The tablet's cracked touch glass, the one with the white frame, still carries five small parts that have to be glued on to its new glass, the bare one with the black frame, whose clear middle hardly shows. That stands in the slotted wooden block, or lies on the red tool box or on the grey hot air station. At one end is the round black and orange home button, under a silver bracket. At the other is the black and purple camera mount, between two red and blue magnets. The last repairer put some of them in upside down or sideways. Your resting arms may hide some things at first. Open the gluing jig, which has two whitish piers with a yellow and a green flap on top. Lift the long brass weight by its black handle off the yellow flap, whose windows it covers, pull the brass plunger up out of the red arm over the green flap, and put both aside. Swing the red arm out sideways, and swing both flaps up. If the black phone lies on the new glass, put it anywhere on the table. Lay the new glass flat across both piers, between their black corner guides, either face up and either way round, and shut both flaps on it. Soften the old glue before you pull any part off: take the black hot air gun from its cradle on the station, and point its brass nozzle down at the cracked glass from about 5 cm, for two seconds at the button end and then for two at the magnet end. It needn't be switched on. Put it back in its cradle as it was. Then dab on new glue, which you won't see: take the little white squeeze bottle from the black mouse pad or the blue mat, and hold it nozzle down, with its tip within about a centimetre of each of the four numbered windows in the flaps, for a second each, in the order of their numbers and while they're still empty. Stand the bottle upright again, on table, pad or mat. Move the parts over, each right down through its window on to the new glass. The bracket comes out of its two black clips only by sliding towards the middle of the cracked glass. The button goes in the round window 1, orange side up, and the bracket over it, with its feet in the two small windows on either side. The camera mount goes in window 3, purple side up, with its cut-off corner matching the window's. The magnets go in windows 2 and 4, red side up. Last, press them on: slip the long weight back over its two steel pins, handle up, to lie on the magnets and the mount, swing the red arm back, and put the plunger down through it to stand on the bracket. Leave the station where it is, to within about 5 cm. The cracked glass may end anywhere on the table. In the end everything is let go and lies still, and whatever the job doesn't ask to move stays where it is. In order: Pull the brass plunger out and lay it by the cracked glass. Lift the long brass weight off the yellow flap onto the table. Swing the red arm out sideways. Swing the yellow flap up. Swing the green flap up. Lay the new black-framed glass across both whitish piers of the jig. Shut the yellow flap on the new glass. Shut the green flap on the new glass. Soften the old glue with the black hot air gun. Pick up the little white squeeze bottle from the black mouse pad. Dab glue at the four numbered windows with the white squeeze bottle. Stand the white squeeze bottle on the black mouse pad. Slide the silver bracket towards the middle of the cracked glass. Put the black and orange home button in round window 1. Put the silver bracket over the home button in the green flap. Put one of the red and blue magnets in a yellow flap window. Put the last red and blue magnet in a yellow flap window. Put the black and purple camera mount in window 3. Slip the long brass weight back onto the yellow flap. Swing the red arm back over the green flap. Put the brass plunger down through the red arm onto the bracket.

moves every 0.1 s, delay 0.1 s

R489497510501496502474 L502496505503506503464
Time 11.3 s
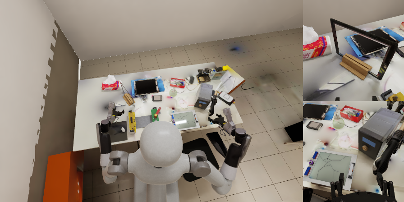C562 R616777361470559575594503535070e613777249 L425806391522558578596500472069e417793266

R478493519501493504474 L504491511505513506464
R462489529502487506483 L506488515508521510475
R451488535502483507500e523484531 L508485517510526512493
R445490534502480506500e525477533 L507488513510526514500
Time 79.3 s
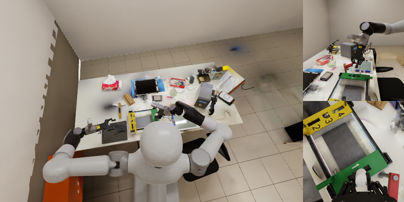C562 R505800373447582520535500594021e609749323 L428774348592517534535500406042e379710268

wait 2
R502503499
R502507496500500499500
R503510494499500497500
R502511493499500497500e500493502
R500507495e501492502
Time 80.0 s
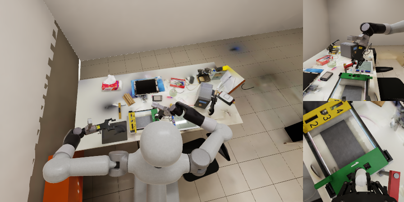C562 R506803373449584520536500593021e610749323 L428774348592517534535500406042e379710268

R500501498
hold
hold
hold
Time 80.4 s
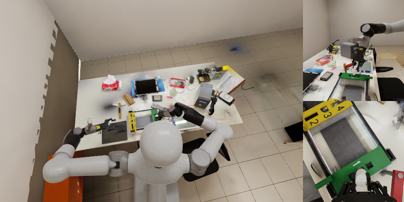C562 R506804372449584520536500593021e609747323 L428774348592517534535500406042e379710268

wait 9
R498487499
R496475498
R470479491
R446490481e463513524
R431499469499497501500e450518527
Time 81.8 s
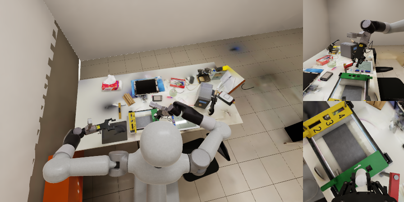C562 R500797370450584521538499593021e605748326 L428774348592517534535500406042e379710268

R434500471
R433500471
R432500471
R435502472e443495516
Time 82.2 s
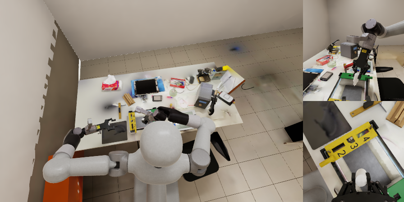C562 R474797360450584521537499593021e584754335 L428774348592517534535500406042e379710268

R438505473e445489512
R464513486
R485522493
R498518499e500498501
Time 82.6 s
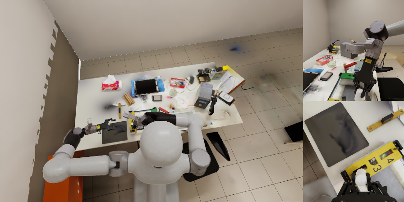C562 R455802353449584520536499593021e567753339 L428774348592517534535500406042e379710268

R499508498e500494502
hold
hold
hold
